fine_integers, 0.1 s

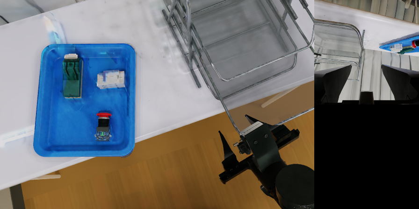R 311 -149 157, 88 14 -46, -21 97 -10, 64. L 248 253 249, 99 0 -15, -1 100 -3, 86. Camera 278 34 749, 22 -7 -97, -32 -95 0
31095,-14934,15705,-2822,20294,255,6359,24787,25256,24883,-320,17193,-232,8560

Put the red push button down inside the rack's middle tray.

31581,-12209,15121,-2021,22286,581,6630,24789,25256,24880,-318,17194,-230,8560
